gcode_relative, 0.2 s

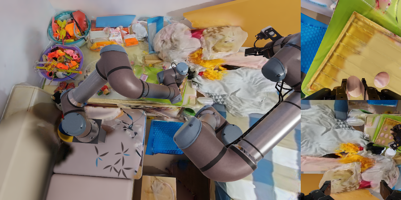R 376 -474 598, 46 4 -89, -3 100 3, 88. L 392 -154 92, 0 0 -100, 95 30 0, 28. Camera -154 8 1295, 34 2 -94, 7 -100 1

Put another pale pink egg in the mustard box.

T2 G91 G1 X-0.3 Y0.5 Z-0.9 A0.0 B0.0 C0.0 S0.0
